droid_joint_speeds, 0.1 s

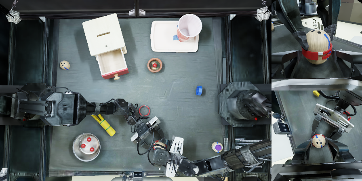R joints 38 10 30 -45 38 88, -184 -95 54, 14 52 -84, 96 -27 -1, 46. L joints -2 47 9 56 -62 -28, -181 -96 25, -75 -64 -14, -65 76 1, 57. Camera 3 -6 849, 8 1 -100, 0 -100 -1

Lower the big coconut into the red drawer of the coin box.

[0.06, -0.01, 0.01, 0.03, 0.00, 0.03, 0.96, 0.00, 0.01, 0.03, 0.02, -0.02, 0.04, 0.00]
